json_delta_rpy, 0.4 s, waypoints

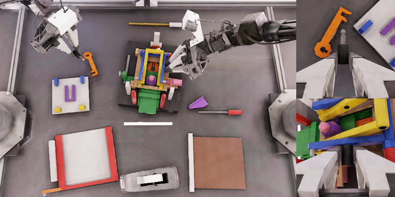R 160 -68 68, -21 81 -55, 86 -12 -50, 13. L 207 219 85, -35 -37 -86, -79 61 6, 13. Camera -161 14 798, 30 -2 -96, -1 -100 1

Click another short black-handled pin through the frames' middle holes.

{"right": {"position": {"x": 0.0, "y": 0.1, "z": -0.1}, "rotation": {"roll": -0.1, "pitch": 0.0, "yaw": 0.0}, "grip": 0.01}, "left": {"position": {"x": -24.1, "y": -130.8, "z": 0.0}, "rotation": {"roll": 6.2, "pitch": 8.0, "yaw": 26.5}, "grip": 0.01}}
